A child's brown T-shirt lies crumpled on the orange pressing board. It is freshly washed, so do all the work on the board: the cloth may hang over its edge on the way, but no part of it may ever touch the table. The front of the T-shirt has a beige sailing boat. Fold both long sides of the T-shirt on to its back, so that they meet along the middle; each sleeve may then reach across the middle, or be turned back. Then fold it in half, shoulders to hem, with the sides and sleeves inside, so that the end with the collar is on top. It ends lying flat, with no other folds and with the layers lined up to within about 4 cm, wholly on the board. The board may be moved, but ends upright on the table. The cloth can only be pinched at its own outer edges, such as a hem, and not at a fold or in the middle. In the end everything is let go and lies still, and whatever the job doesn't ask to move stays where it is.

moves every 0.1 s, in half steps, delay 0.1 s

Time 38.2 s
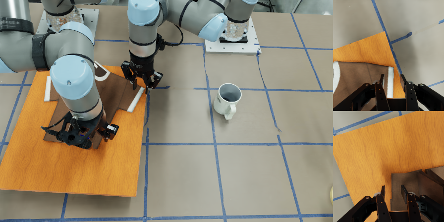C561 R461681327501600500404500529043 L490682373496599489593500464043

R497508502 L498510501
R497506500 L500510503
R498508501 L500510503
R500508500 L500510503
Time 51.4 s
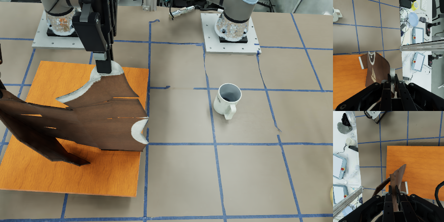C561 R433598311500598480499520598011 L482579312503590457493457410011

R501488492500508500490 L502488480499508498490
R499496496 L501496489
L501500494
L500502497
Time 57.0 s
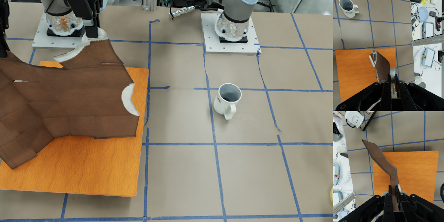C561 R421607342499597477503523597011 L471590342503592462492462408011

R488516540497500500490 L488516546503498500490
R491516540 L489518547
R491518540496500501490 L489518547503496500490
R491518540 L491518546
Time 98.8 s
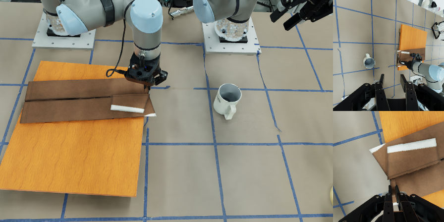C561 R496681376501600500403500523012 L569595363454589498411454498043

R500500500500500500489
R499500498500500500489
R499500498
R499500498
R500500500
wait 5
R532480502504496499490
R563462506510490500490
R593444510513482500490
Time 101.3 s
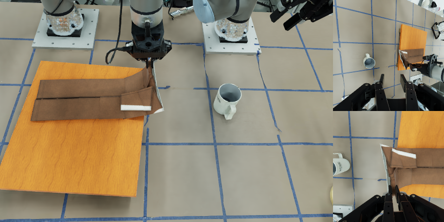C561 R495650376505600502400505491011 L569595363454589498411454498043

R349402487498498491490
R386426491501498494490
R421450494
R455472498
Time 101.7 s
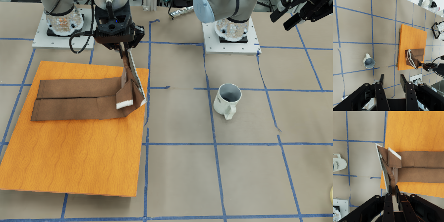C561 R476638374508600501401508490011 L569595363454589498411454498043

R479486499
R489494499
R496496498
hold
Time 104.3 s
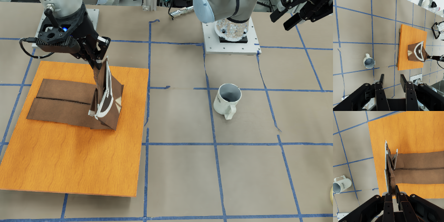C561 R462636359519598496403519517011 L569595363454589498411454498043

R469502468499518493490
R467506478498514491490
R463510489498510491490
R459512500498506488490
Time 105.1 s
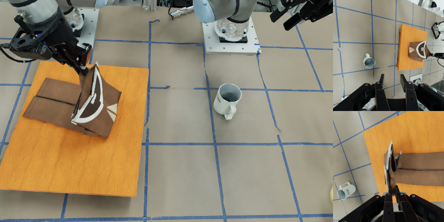C561 R453637355526596493407527526011 L569595363454589498411454498043

R455516511497502487490
R456518512496502488490
R456520512496500488490
R457520514496500488490
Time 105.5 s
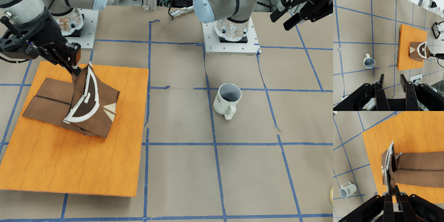C561 R448639356532594491409533526011 L569595363454589498411454498043

R457520514497500487490
R457520514496500485490
R457522514496500485490
R464518513496500488490
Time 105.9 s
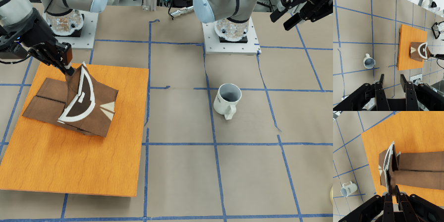C561 R443641358537593490411538525011 L569595363454589498411454498043

R466520512497500490490
R466522512498500488490
R464526513498500488490
R462528513497500487490
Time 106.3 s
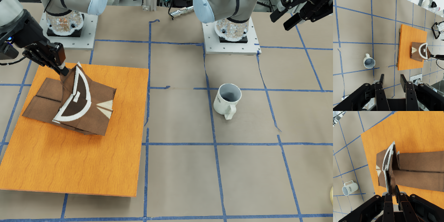C561 R438644359541590488413543525011 L569595363454589498411454498043

R462528513497500487490
R462528513497500487490
R462528513499500486490
R467524511498500488490
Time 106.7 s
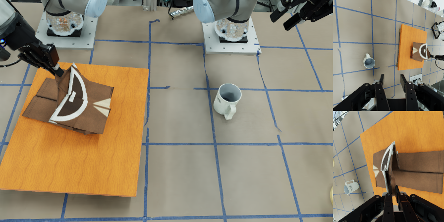C561 R434647360546588487415548524011 L569595363454589498411454498043

R469526512500500487490
R470528511500500487490
R469530512500500484490
R469534512500500484490
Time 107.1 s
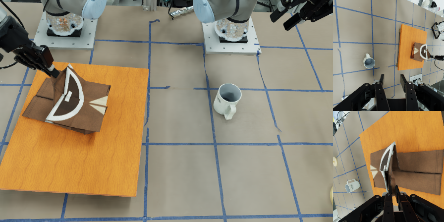C561 R430650361550585487418552524011 L569595363454589498411454498043

R469536512500500484490
R469536512500498484490
R469538512500498484490
R473532511502498486490
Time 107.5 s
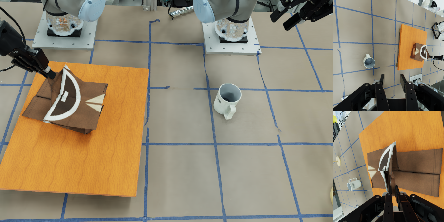C561 R426654362556582487421557524011 L569595363454589498411454498043

R473534511502496486490
R475534510503494488490
R475538510504492486490
R475540510504492486490
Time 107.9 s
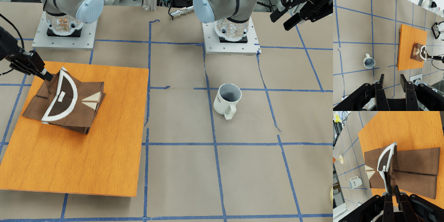C561 R423658364560579488424561523011 L569595363454589498411454498043

R475540510503490485490
R475538510503490485490
R476534509502490486490
R481528508501492489490
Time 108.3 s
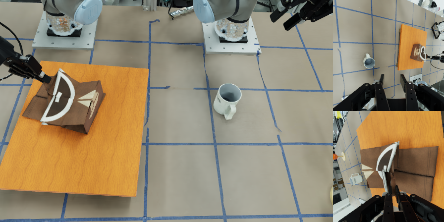C561 R420662365565575492427565521011 L569595363454589498411454498043

R482526507503494490490
R484524505503494490490
R484522505504494492490
R484522505502494493490
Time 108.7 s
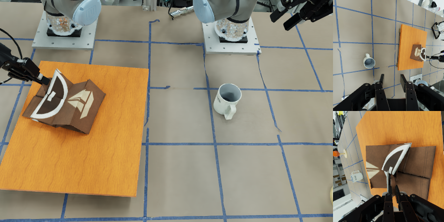C561 R417665365569572495430568519011 L569595363454589498411454498043

R485520504502494493490
R487520506502494493490
R488518504502494493490
R488518504501496494490
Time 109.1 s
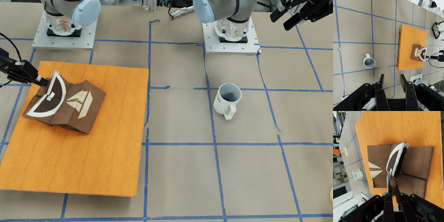C561 R416668366571570497431570518011 L569595363454589498411454498043

R489516506501496494490
R491514505
R491512505502496496490
R492510503
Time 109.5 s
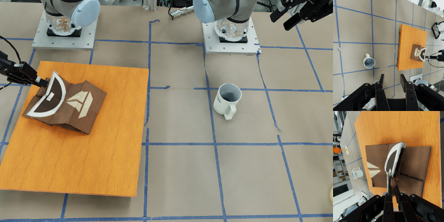C561 R415670366573569498432572517011 L569595363454589498411454498043

R492510503
R494510502500498497490
R494508502
R494508502500498497490
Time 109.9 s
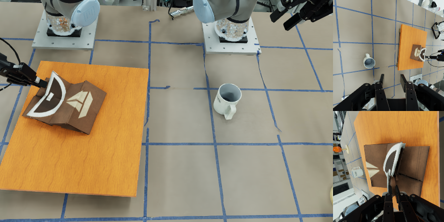C561 R414671366573568499433572517011 L569595363454589498411454498043

R495508504
R495508504502498496490
R495508504
R494508502
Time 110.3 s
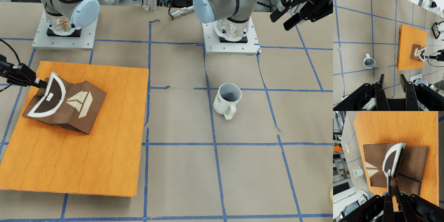C561 R413672367574567500434573516011 L569595363454589498411454498043

R494508502500498497490
R494508502
R494508502500496497490
R495506504
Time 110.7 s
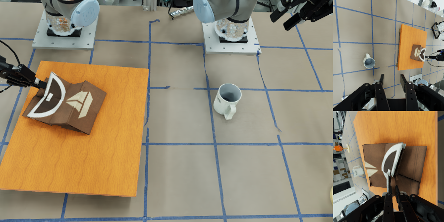C561 R413673367575566501435574516011 L569595363454589498411454498043

R497504502
R497502502
hold
hold
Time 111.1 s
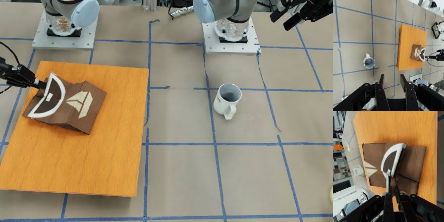C561 R412673367575566502435574515011 L569595363454589498411454498043

R497500502502500499525
R497500502502500499525
R478474507506500513525
R459450512508500527525
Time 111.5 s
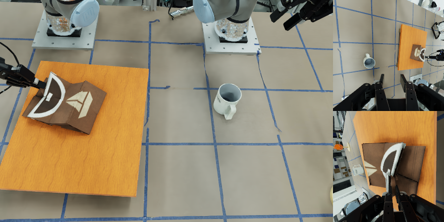C561 R412673367576565502435574515015 L569595363454589498411454498043

R454408513512500541525
R456372512514500553510
R469390509511500543507
R481418505508502532507
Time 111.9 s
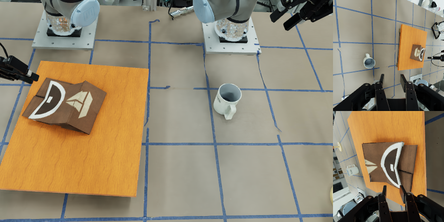C561 R407664369566575506425564519039 L569595363454589498411454498043

R490450503504502517500
R496474501502502509500
R500486500
R500492500
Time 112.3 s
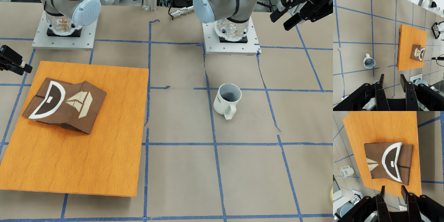C561 R405657369558581508419555521043 L569595363454589498411454498043

R502496499
hold
hold
hold
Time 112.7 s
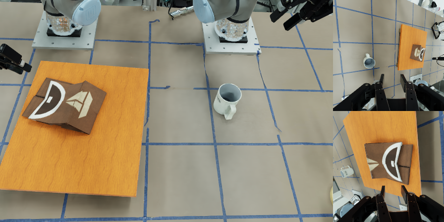C561 R405656369557582507419555521043 L569595363454589498411454498043

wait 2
R500508500501500504500
R502520496504500512500
R504540492510502523500
R503560485514504537500
R506576475514508550500
R507584461513514561500
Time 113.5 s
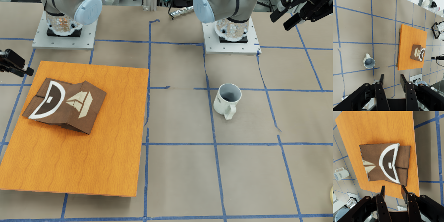C561 R405660368550586510415547523043 L569595363454589498411454498043

R511586450506520569500
R515580439499526570500
R520568435491528569500
R524554434485530561500
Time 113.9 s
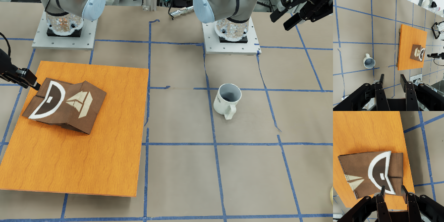C561 R407670362526596510407522530043 L569595363454589498411454498043

R525540442481526551500
R521526455484522538500
R515516470489514524500
R508508484493510513500
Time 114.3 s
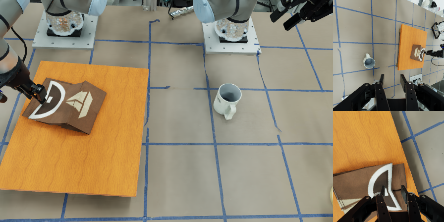C561 R409675355505600502408503540043 L569595363454589498411454498043

R504506492498504507500
R502504499
hold
hold
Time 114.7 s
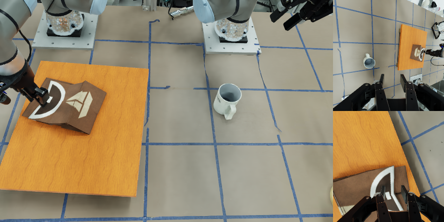C561 R410676354500600500409500542043 L569595363454589498411454498043

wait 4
R500502500
hold
R500504500
R500506500
R500508500
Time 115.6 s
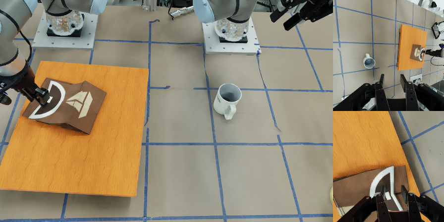C561 R410676354500600501409500542043 L569595363454589498411454498043

R499508498
R500508497
R500508497
R502508499
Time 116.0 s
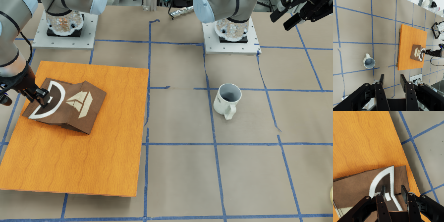C561 R410677354500600501409500542043 L569595363454589498411454498043

R500508500
R500506500
R500506500
R502506499
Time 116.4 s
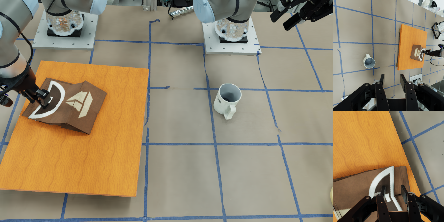C561 R410678354500600501409500542043 L569595363454589498411454498043

R502506499
R502508499
R502508499
R502508499
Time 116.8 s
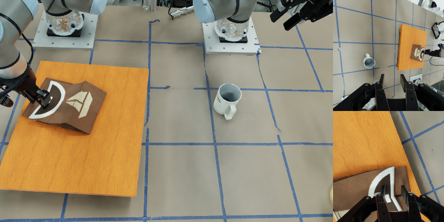C561 R410679354500600501409500542043 L569595363454589498411454498043

R502508499
R500500500
R500500500
hold
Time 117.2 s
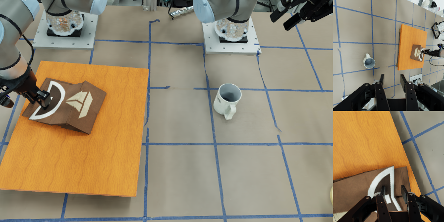C561 R410680354500600500409500542043 L569595363454589498411454498043

hold
R500492500
R500484500
R500484500500500500460
R500486497500500500460
R500490497498500501460
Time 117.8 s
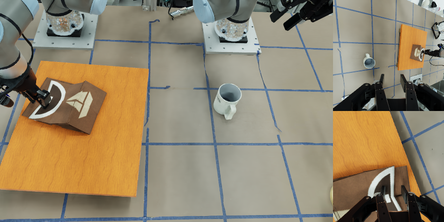C561 R410679354500600501409500542043 L569595363454589498411454498043

R500492497
R500494497498500501469
R500494497498500501483
R500496497498500501488
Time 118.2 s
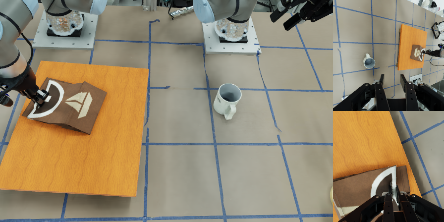C561 R410678354500600501409500542012 L569595363454589498411454498043

R500496497500500500488
R499498498500500500488
hold
hold
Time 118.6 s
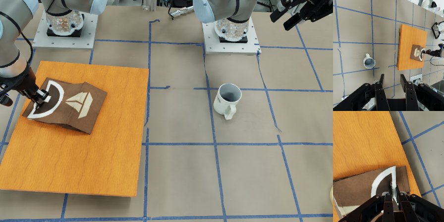C561 R410678354500600501409500542012 L569595363454589498411454498043

hold
hold
hold
hold
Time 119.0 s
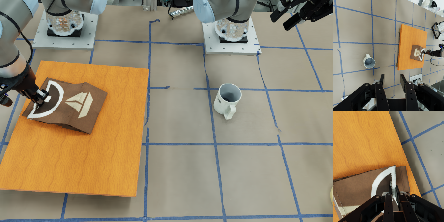C561 R410678354500600501409500542012 L569595363454589498411454498043

hold
hold
R496498501
R490496503
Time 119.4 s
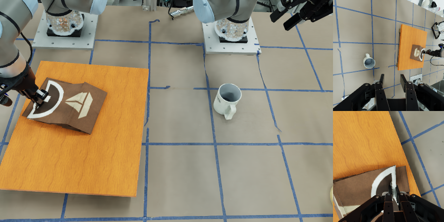C561 R410678354500600501409500542012 L569595363454589498411454498043

R485494504
R483492504
R483492504
R483492504
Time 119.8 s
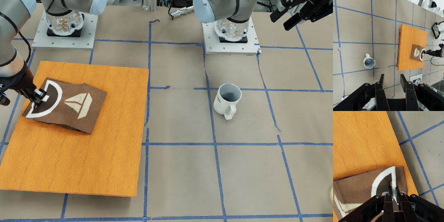C561 R408677354500600501409500542012 L569595363454589498411454498043

R485492504
R490494503
R490496503
R490500503
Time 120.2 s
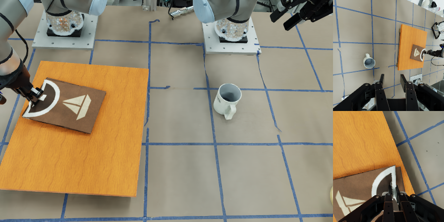C561 R406676354500600501409500542012 L569595363454589498411454498043

R490500503
R491502505
R492502503
R492502503
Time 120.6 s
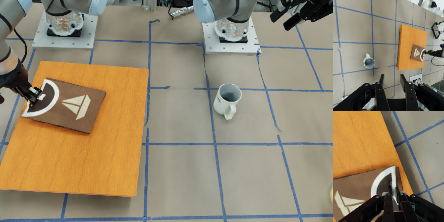C561 R405676355500600501409500542012 L569595363454589498411454498043

R493502501
R493502501
R493502501
R491504502
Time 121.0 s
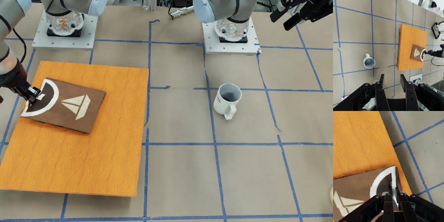C561 R404677355500600501409500542012 L569595363454589498411454498043

R492504503
R492504503
R492504503
R494502502
